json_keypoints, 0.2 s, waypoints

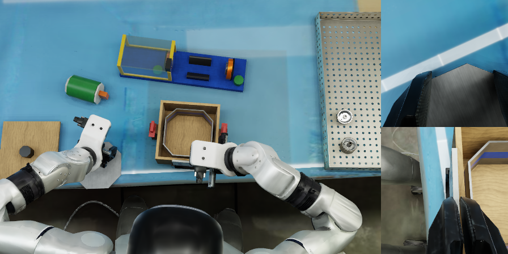R 213 -11 85, -1 69 -72, 100 2 0, 4. L 245 205 13, 43 -13 -90, -28 -96 0, 48. Camera 81 -17 955, 24 2 -97, 10 -99 0
{"right": {"points": [214.5, -93.5, 172.2, 201.0, -11.0, 85.2, 225.3, -10.5, 85.3]}, "left": {"points": [194.1, 220.7, 120.0, 235.9, 173.1, 12.6, 254.8, 237.9, 12.5]}}

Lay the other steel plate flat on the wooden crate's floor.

{"right": {"points": [214.3, -93.7, 171.8, 203.0, -11.0, 85.0, 223.0, -10.7, 85.1]}, "left": {"points": [185.7, 221.9, 117.2, 225.0, 175.4, 8.5, 244.7, 239.4, 8.9]}}
